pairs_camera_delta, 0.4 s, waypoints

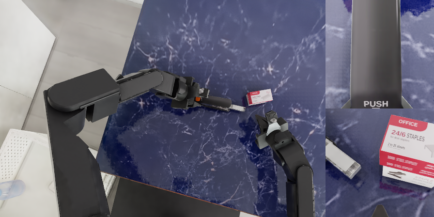R 310 31 1077, -33 -60 73, 90 -43 5, 0. L 119 -29 1096, 68 24 69, -22 97 -13, 32. Camera 1111, 0 -13 -99

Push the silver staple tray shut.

R: position x=-7 y=-6 z=+9 rotation rx=-0.2 ry=-0.4 rz=+0.0 | L: position x=+3 y=+4 z=+9 rotation rx=-0.4 ry=-0.2 rz=+0.5 grip=-32
